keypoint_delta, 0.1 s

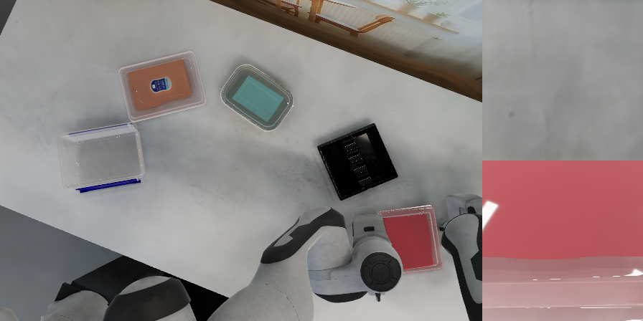R 504 961 -100, -23 97 -3, -11 0 99, 22. L 310 960 -126, 24 97 3, -12 0 99, 24. Camera 973, 0 100 9, 100 0 0

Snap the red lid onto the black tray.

R495497496500500495499500504 L500500500499500504500500495
